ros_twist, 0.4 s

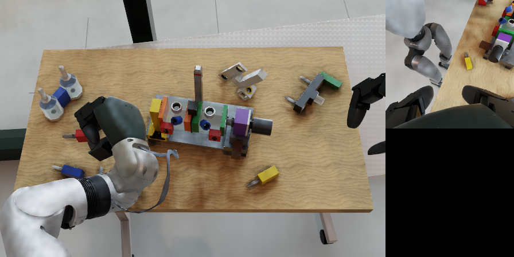R 278 -220 248, -34 59 -74, 92 36 -13, 39, tips -27 53 125, -25 99 122, -53 37 50. L 335 200 137, 6 72 -69, 100 -5 3, 13, tips 16 71 117, 19 91 115, 49 35 46. Camera 1 3 803, 46 3 -89, 1 -100 -3

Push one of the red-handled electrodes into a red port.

right_twist: {linear: {x: 0.000, y: 0.000, z: 0.000}, angular: {x: 0.00, y: 0.00, z: 0.00}}
right_gripper: {position: 0.045}
right_thumb: {thumb_x: 0.000, thumb_y: 0.000, thumb_z: 0.000}
right_index: {index_x: 0.000, index_y: 0.000, index_z: 0.000}
right_middle: {middle_x: 0.000, middle_y: 0.000, middle_z: 0.000}
left_twist: {linear: {x: -0.040, y: -0.051, z: 0.154}, angular: {x: 0.01, y: 0.00, z: -0.90}}
left_gripper: {position: 0.000}
left_thumb: {thumb_x: 0.000, thumb_y: 0.000, thumb_z: 0.000}
left_index: {index_x: 0.000, index_y: 0.000, index_z: 0.000}
left_middle: {middle_x: 0.000, middle_y: 0.000, middle_z: 0.000}
